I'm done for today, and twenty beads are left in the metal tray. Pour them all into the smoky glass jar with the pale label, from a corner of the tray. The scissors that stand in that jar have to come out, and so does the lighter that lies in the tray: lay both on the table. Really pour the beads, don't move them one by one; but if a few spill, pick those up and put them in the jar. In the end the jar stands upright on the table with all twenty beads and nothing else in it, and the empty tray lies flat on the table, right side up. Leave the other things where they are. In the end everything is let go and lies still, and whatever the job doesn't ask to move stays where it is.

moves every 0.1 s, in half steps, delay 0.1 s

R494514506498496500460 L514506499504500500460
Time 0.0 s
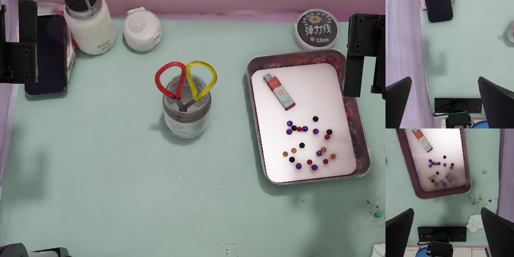C573 R562666318500588547600503494087 L432665325501588548600501495087

R489526515498490498460 L526512500508500499460
R478550526494482498473 L548518497514496499474
R468564532492474497494 L564516492522494499500
R468568530490472497500 L563514488524490498500
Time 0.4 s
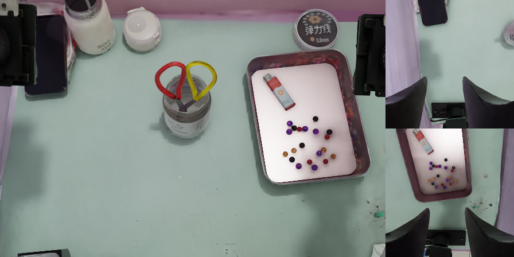C573 R560672322498589546600502500043 L440670326503585552600501492044

R468572532488470495500 L561516488522488499500
R466572534490468495500 L562522492522486499500
R464576536490466495500 L564526494522484499500
R475554522492474497500 L538514493516484499500
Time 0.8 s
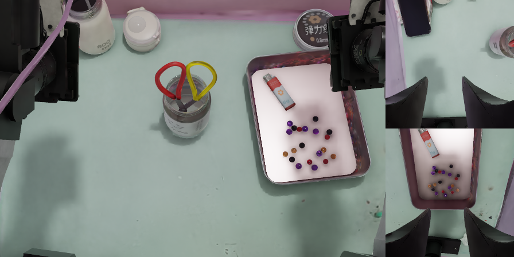C573 R555684328494591541599500514043 L453675325504579562600502492044

R473554520492474497500 L536512496518482499500
R470556528494472496500 L544514501524484498500
R462572535490466497500 L560522496526486498500
R471558520490474499500 L534512496518484499500
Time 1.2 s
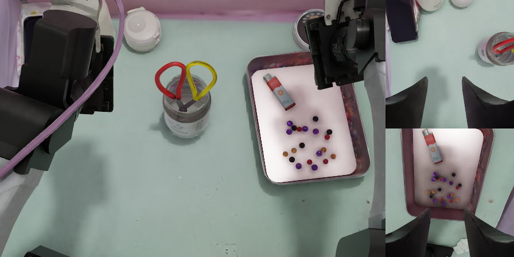C573 R552693333491593536596499526043 L463679324504573569600502493044

R469558520490474499500 L530510498520482499500
R466558528494472498500 L540510503524482498500
R458572535492466499500 L556520500526486498500
R469558518490474499500 L532512502520484499500
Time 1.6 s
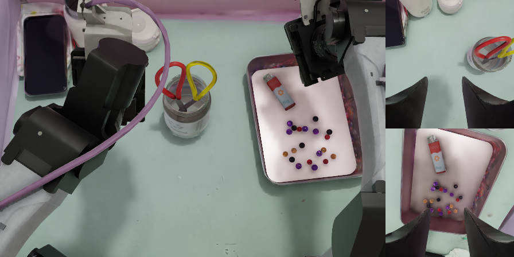C573 R548703338489594532593498538043 L473683324503566575600502495044

R469556518490474499500 L532512502522482499500
R468556526494472498500 L544516505526484498500
R462566533492468499500 L558526504526486498500
R471548520492474501500 L530520504516486501500
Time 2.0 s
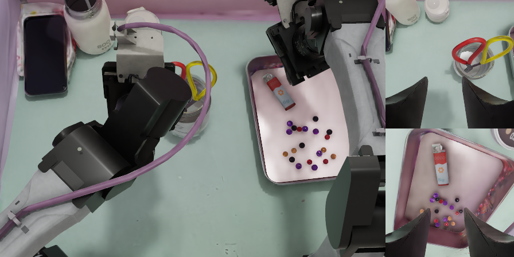C573 R544713342487596525587499548043 L483687324502557582600501497044

R477528516496480502500 L522514505516484501500
R481510519502486502500 L526508506518486499500
R479506521504486502500 L532512504518488499500
R479508521504488504500 L524514502516488501500
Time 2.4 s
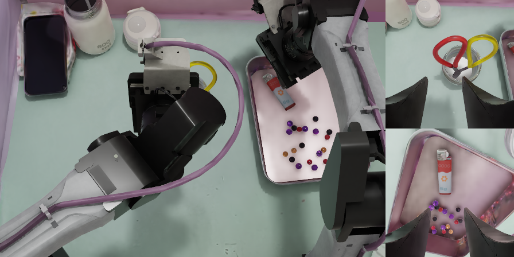C573 R543718342487597520584501554043 L489690324499552585600502499044

R481504519504488504500 L518510503514490499500
R483502517502490504500 L512504503512490499500
R483500515502492502500 L508504503510492499500
R485496515504492502500 L510504503510492499500
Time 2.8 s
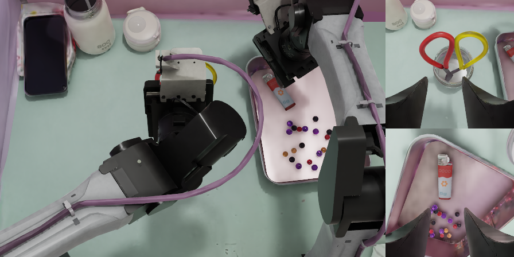C573 R542719343486597519583501556043 L493692324498548588600502502044

R485494511504494504500 L510504503510494499500
R487494513504494504500 L512504503510494499500
R487494511504494504500 L510504501508494499500
R489494511504494502500 L506502502506494500500
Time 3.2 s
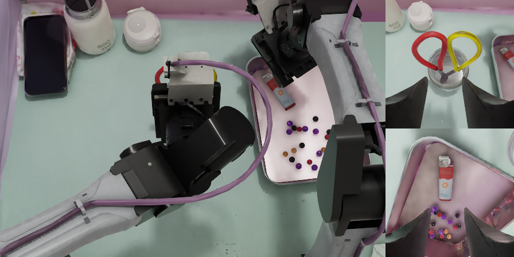C573 R541719344485597520582501557043 L495693324497545589600502502044

R492498507 L500500502506494500500
R496500504 L498496502506494500500
L500496502506496500500
L500498502504496500500
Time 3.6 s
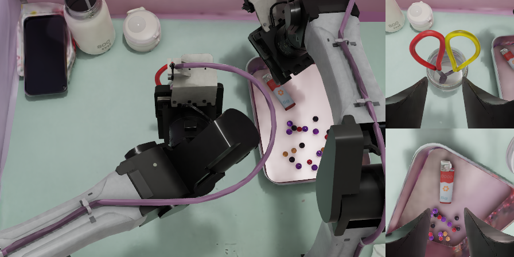C573 R540719345484597521581501559043 L496693324496545589600502503044

hold
hold
hold
hold
